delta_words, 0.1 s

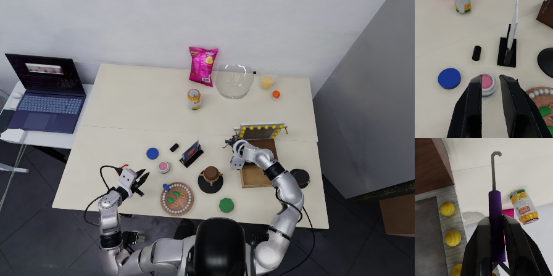R 113 850 360, -24 77 59, -96 -28 -3, 12. L -227 827 218, 53 42 74, 81 0 -58, 16. Camera 1001, 1 92 40, 100 -1 0

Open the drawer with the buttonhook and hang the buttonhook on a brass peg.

R right 3 down 4 away 11 tipright 1 close 12 L right 0 tipaway 0 open 2
